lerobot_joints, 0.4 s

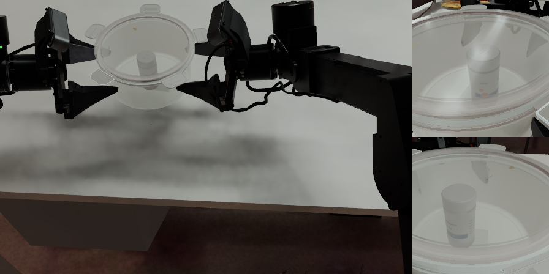R joints 21 134 100 3 -65 -30, 478 33 111, 2 97 -23, 100 -3 -1, 88. L joints 3 112 63 16 66 32, 452 172 113, 38 -90 -22, -92 -39 1, 88. Camera -19 -54 606, 58 7 -81, 12 -99 0
{"right_j1.pos": 21.4, "right_j2.pos": 134.4, "right_j3.pos": 99.8, "right_j4.pos": 2.8, "right_j5.pos": -64.9, "right_j6.pos": -30.1, "right_grip.pos": 100, "left_j1.pos": 3.1, "left_j2.pos": 111.8, "left_j3.pos": 63.4, "left_j4.pos": 15.7, "left_j5.pos": 66.3, "left_j6.pos": 31.9, "left_grip.pos": 100}

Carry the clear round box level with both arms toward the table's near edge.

{"right_j1.pos": 22.6, "right_j2.pos": 133.8, "right_j3.pos": 100.5, "right_j4.pos": 2.4, "right_j5.pos": -65.6, "right_j6.pos": -30.5, "right_grip.pos": 100, "left_j1.pos": 2.1, "left_j2.pos": 111.4, "left_j3.pos": 63.6, "left_j4.pos": 15.5, "left_j5.pos": 67.4, "left_j6.pos": 32.4, "left_grip.pos": 100}
